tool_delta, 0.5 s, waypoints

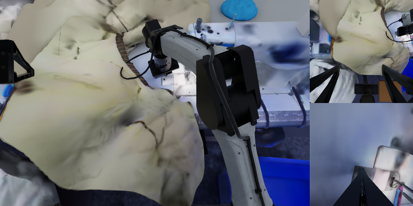R 39 530 450, 10 94 33, 95 -20 26, 0. L -289 235 203, -3 88 48, 100 0 5, 98. Camera 546, 0 87 50, 100 0 0

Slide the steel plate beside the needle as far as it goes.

R503498468507499501500 L500500500500500500500
